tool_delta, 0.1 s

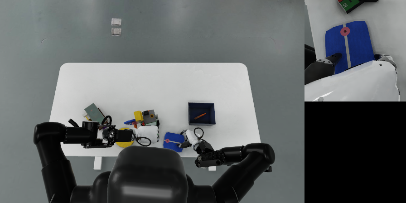R 128 1207 288, -67 74 6, 33 22 92, 61, tips -18 108 204, -16 188 217, -32 110 174, -53 115 167, -72 125 156. L -35 1075 261, 0 100 -1, 100 0 -2, 14, tips 30 117 189, 33 169 199, 39 126 149, 60 131 142, 82 135 135. Camera 1221, -2 92 40, 100 2 0

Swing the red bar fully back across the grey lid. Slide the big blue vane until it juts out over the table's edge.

R490493494502499498507t500500500i500499500m500500500r500500500 L500500500500500500486
